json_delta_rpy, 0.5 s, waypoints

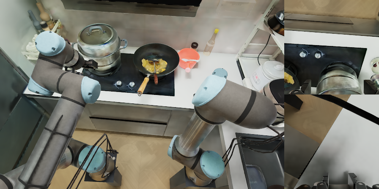R 459 -393 38, 6 -11 -99, 88 48 0, 36. L 373 343 424, 47 1 -88, -2 100 -1, 87. Camera -162 49 1031, 55 1 -84, 4 -100 1

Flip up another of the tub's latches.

{"right": {"position": {"x": 31.6, "y": 16.5, "z": 9.1}, "rotation": {"roll": 16.7, "pitch": 9.3, "yaw": -21.6}, "grip": 0.00}}
